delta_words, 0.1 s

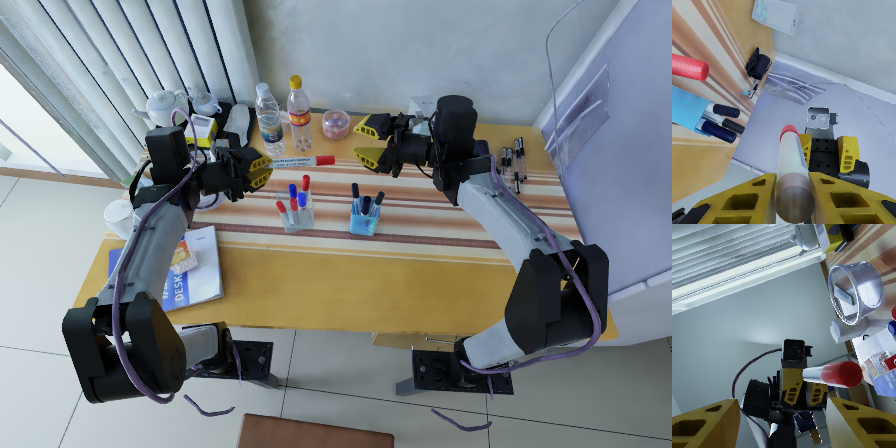R 54 536 472, -92 19 35, 6 94 -33, 43. L -132 568 435, 83 26 49, 5 -91 41, 15. Camera 826, 1 88 47, 100 -1 0

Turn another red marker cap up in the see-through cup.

R open 1 L right 5 up 27 near 2 tipaway 4 tipright 7 close 4
